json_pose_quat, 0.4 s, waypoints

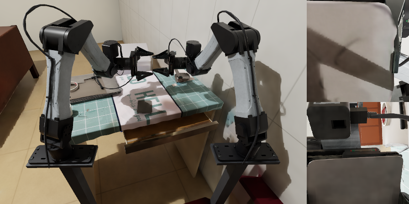R 404 -12 162, 2 100 -2, -5 -2 -100, 64. L 374 12 173, 1 -100 -2, 3 -2 100, 95. Camera -353 16 521, 79 -2 -62, -2 -100 1
{"right": {"position": [0.404, -0.012, 0.162], "rotation": [0.698, -0.715, 0.025, 0.011], "gripper": 0.064}, "left": {"position": [0.374, 0.012, 0.173], "rotation": [0.701, 0.713, 0.015, -0.008], "gripper": 0.095}}

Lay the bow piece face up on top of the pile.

{"right": {"position": [0.400, -0.011, 0.172], "rotation": [0.704, -0.710, 0.006, 0.003], "gripper": 0.060}, "left": {"position": [0.374, 0.008, 0.171], "rotation": [0.704, 0.710, 0.009, -0.004]}}
